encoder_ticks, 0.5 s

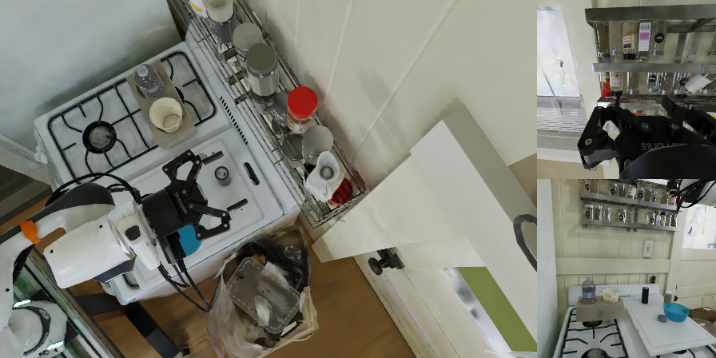R joints -15 -14 1 -121 2 197 -3, 646 -163 676, 97 -25 -1, 25 97 0, 87. Camera 582 -327 1650, 10 12 -99, 75 -67 -1
1881,1894,2057,669,2075,4295,2017,87

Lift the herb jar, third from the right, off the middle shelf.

done
